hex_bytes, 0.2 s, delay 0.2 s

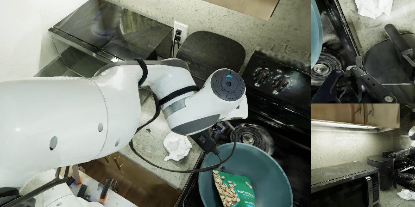R 167 651 355, 8 95 30, -68 -17 72, 66. Camera 900, 0 84 54, 100 0 0

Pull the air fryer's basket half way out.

79B8D988182680474D403
